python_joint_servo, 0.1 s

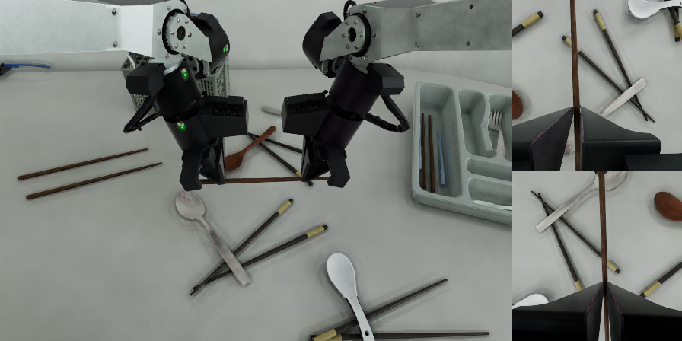R joints 24 121 98 -59 -14 -66, 378 -80 95, 0 27 -96, 100 2 1, 5. L joints -27 122 101 -63 13 64, 372 57 102, -1 -25 -97, -100 2 1, 5. Camera 28 -1 467, 70 0 -72, 0 -100 0
right.servo_j([0.420, 2.111, 1.703, -1.033, -0.248, -1.149])
right.gripper.move(0.005)
left.servo_j([-0.472, 2.125, 1.760, -1.103, 0.227, 1.110])
left.gripper.move(0.005)

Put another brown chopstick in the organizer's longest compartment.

right.servo_j([0.422, 2.114, 1.703, -1.035, -0.249, -1.153])
right.gripper.move(0.000)
left.servo_j([-0.473, 2.121, 1.758, -1.097, 0.224, 1.110])
left.gripper.move(0.026)
